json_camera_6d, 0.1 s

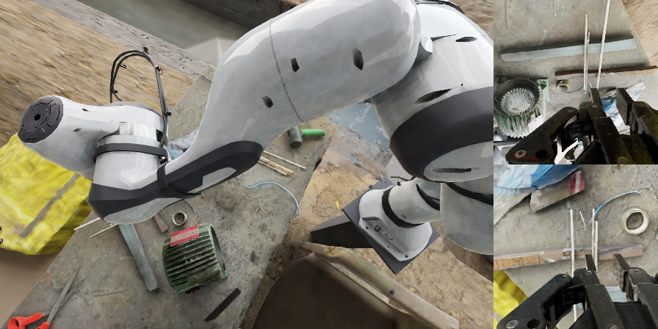R -263 58 611, 0 34 94, 46 84 -31, 24. L -516 147 463, 45 8 89, -46 -83 31, 22. Camera 756, 0 -34 -94
{"right": {"position": [-0.263, 0.058, 0.611], "rotation": [0.890, -0.430, 0.155, 0.457, 0.835, -0.306], "gripper": 0.024}, "left": {"position": [-0.516, 0.147, 0.463], "rotation": [-0.768, 0.547, 0.333, -0.459, -0.833, 0.308], "gripper": 0.022}}

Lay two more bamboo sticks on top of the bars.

{"right": {"position": [-0.257, 0.055, 0.602], "rotation": [0.888, -0.433, 0.155, 0.460, 0.832, -0.310], "gripper": 0.025}, "left": {"position": [-0.516, 0.147, 0.463], "rotation": [-0.769, 0.547, 0.331, -0.460, -0.833, 0.308], "gripper": 0.022}}
